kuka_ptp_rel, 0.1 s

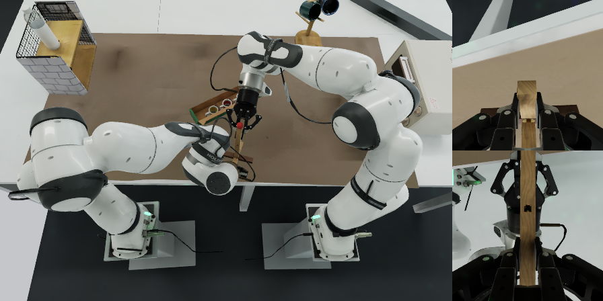R joints 22 16 10 -108 42 73 39, 246 -21 193, -90 21 -39, -23 -97 -1, 18. L joints -45 -6 -29 -154 61 156 72, 193 -5 19, 48 -15 -86, 31 95 1, 21. Camera -203 21 1079, 40 0 -92, 1 -100 0

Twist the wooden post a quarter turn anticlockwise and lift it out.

R: PTP_REL {A1 0.00, A2 -0.16, A3 -0.04, A4 0.13, A5 0.06, A6 -0.22, A7 0.15}
R: GRIP(0.4)
L: PTP_REL {A1 0.00, A2 0.05, A3 0.00, A4 0.05, A5 0.02, A6 -0.02, A7 -0.03}
L: GRIP(0.2)
